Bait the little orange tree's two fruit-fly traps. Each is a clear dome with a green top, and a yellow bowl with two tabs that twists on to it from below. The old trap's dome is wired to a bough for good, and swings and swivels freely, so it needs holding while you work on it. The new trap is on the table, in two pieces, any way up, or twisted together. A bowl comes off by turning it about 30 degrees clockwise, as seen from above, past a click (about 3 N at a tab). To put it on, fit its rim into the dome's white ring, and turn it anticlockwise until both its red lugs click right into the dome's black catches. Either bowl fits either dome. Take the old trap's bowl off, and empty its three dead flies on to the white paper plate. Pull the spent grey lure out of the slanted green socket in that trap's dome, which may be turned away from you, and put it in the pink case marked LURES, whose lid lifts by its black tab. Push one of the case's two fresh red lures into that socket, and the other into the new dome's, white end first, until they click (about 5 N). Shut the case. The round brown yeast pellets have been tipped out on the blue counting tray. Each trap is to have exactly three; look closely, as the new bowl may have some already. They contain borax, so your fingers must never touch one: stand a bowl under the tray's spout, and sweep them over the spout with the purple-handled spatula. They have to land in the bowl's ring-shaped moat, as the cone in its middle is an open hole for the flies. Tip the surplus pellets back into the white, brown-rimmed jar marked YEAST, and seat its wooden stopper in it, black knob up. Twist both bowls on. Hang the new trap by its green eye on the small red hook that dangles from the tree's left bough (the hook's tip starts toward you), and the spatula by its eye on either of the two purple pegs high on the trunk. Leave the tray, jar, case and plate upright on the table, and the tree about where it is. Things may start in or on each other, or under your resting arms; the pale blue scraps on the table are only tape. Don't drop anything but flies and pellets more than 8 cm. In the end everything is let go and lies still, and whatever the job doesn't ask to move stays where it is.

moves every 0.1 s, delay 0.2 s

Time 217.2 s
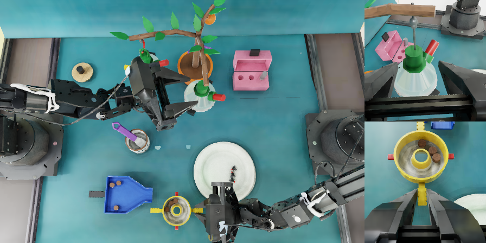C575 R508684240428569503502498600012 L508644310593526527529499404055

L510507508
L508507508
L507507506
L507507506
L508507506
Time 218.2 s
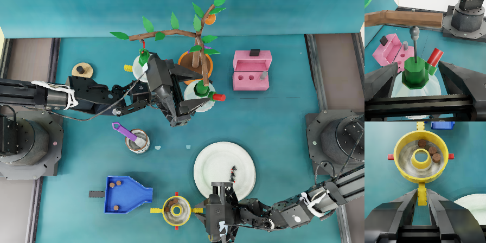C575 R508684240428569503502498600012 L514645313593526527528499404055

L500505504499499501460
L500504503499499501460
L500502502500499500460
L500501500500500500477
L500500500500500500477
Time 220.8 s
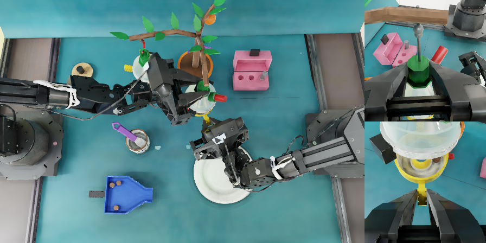C575 R517678303470550582593496537012 L514646314592527528529499404025

R497496501
R497496500
R497497501
R498497500
hold
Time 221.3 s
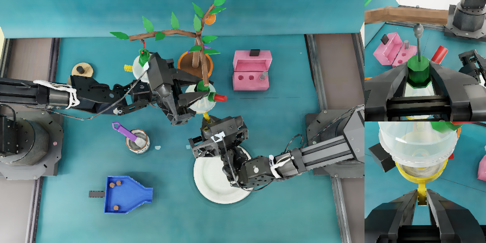C575 R517677303471549582593496536012 L514646314592527528529499404025

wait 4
R500496499494499498490
R501493498489498496490
R501489497486498496490
R502490498485498496490
R500490496486498497490
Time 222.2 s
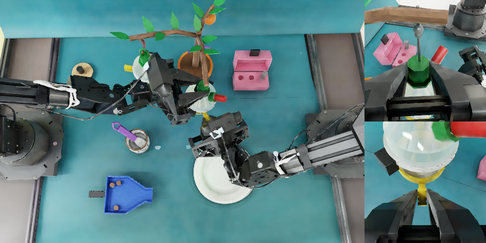C575 R517674303471558576592495539012 L514646314592527528529499404025

R500490497488499497490
R500490498492500499490
R499489498496500500490
R498493498
R499497499
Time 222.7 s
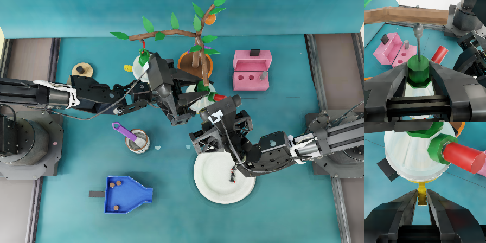C575 R518669302473569567591496541012 L514646314592527528529499404025

R498500499
hold
hold
hold
hold
hold
hold
hold
hold
R501502501
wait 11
R500500500499501499490
R500500501
R500497501499502499490
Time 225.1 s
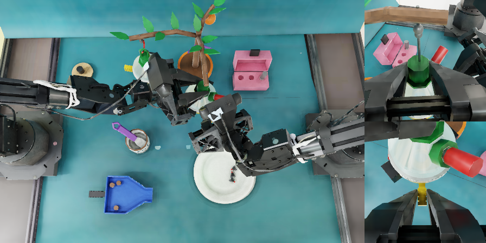C575 R517669302473570566591497541012 L514646314592527528529499404025

R499494501
R500494501499500500490
R502495501499498500490
R502495500500496501490
R504495499500496501490
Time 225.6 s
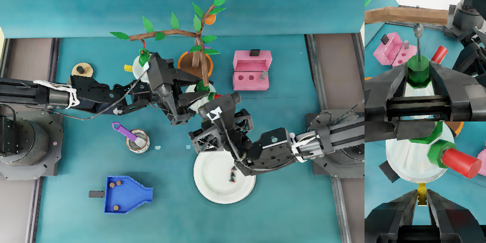C575 R518668302474571566591495541012 L514646314592527528529499404025

R504496499501495501490
R505496499502494501490
R505497499503493502490
R504496499504493503490
R504496500504493504490
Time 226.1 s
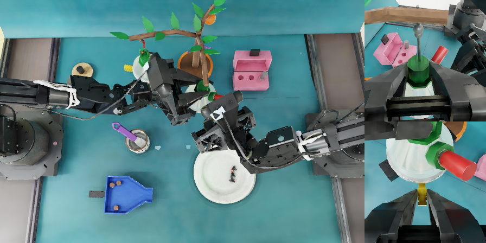C575 R519668302469569565588495548012 L514646314592527528529499404025

R504497501504492503490
R504496502504491503490
R505496504503490503490
R506496505503487504490
R507496506502485504490
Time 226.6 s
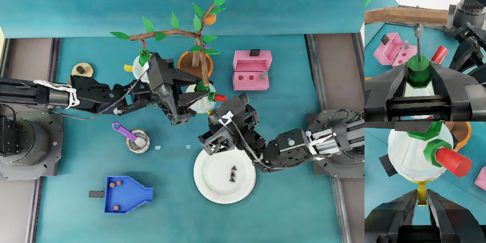C575 R520668303458564564581495558012 L514646314592527528529499404025

R507498506502483502490
R508499506501481501490
R508501507501480500490
R508502507501480500490
R508502507501482500490
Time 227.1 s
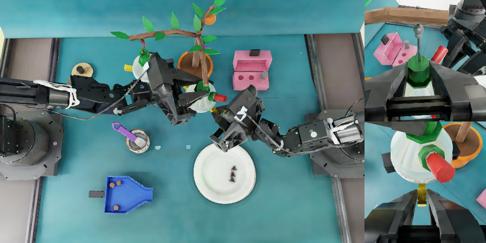C575 R522667306440561552563498577012 L514646314592527528529499404025

R507502507501483500490
R505501506501485500490
R503500505501487500490
R502499504500492500490
R501499501500496500490
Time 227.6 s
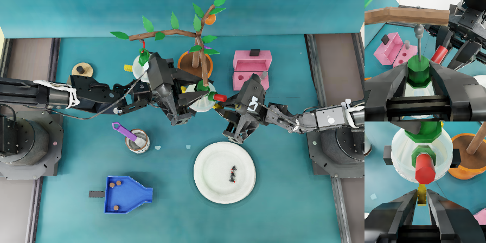C575 R523667308428559536542497591012 L514646314592527528529499404025

hold
hold
hold
hold
hold
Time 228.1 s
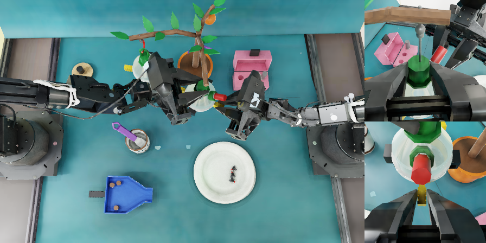C575 R523666309427559533539497592012 L514646314592527528529499404025

L500499498
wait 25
L499499500500499500527
L498499500500500500527
L499498500500500500522
L500494502501500499505
L485489497
L469484492
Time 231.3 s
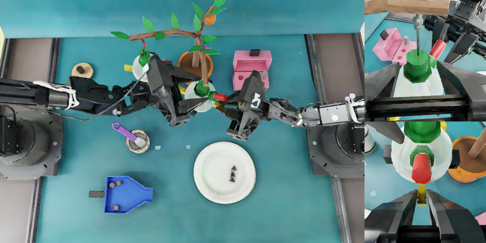C575 R523667309427559533539497592012 L513648313592529528529499404050

R500500500500500500523 L469486480498502499500
R500499500500500500523 L474495470496505502500
R500499500500500500517 L483507457493510507500
R500500500 L490515448490513510500
R511490493 L490519445489513512500
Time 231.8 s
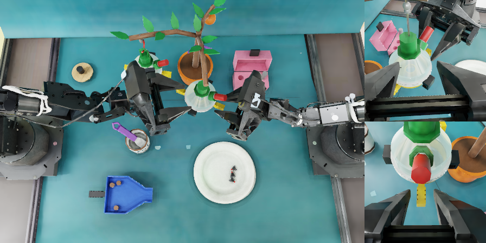C575 R523666309427559533539497592033 L501647302592534521523495403050

R523480486500499500500 L487521444490513513500
R517472470494494505500 L482520446492512514500
R507472459488490509500 L479521449493512516500
R490473451486486510500 L474520450493511517500
R479476448486483510500 L470521452494510518500
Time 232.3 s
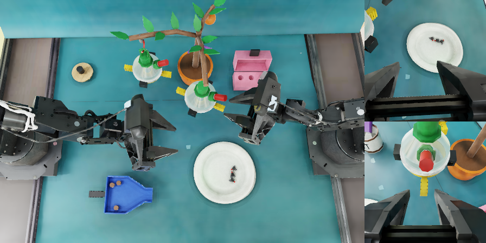C575 R529657301422557526533502594033 L494657277583555495506483402050

R465479450487483507500 L465520456495509518496
R456482452488483504500 L461521459499509519500
R453495456489485498500 L457520464501509519500
R454505458489486495500 L453520468502508520500
R470505472493491494500 L470512481502505513500
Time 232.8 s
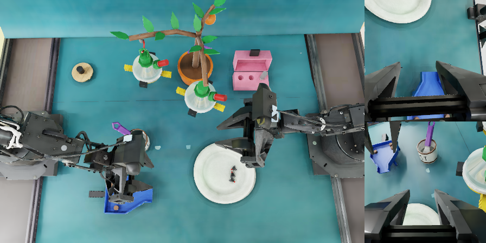C575 R516650281415552496510523597033 L477668257561577480498476403047

R479505481497493494500 L468511486504504513500
R482507488501496491500 L480506494503501508500
R476516486502495487500 L469510489505503512500
R470526492505499483500 L457512491508503516500
R466532500509502481500 L445513493511503519500
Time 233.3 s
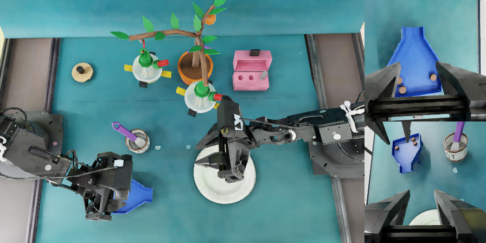C575 R506655272422561484507534594033 L461673250542589481497480402047

R461531512513507484500 L450509499513503516500
R458526521515510488500 L457507504513501513500
R452517526514512493500 L471504506511500509500
R447511527513513496500 L482502505508500506500
R443506529512513499500 L492501503504500503500
